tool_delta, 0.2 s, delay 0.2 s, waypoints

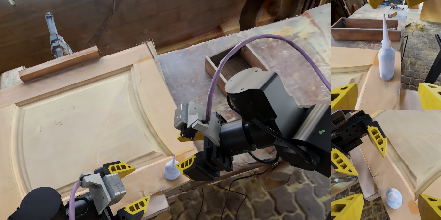R 7 469 161, -83 56 -3, 8 17 98, 56. L -89 530 112, 84 27 48, 50 -1 -87, 63. Camera 703, -5 88 47, 100 6 0

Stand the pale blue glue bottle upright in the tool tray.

R488498509489472508501 L542503439499504502501
